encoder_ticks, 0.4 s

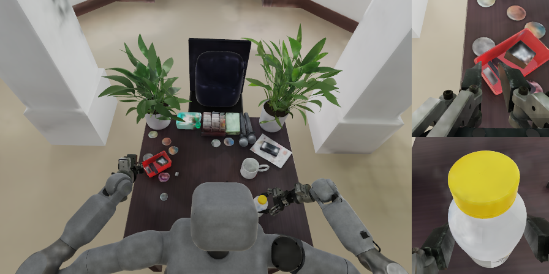R joints -130 18 90 122 41 -6 -72, 247 -210 138, -1 76 -65, 100 1 0, 67. L joints -42 14 75 -135 -109 36 -38, 427 373 169, 71 1 -70, 1 -100 0, 19. Camera -154 47 1286, 56 0 -83, 3 -100 2
567,2250,3070,3436,2515,1982,1231,67,1572,2204,2906,514,810,2460,1614,19

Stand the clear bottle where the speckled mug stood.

540,2279,3099,3409,2509,2021,1193,27,1572,2204,2906,514,810,2460,1614,19
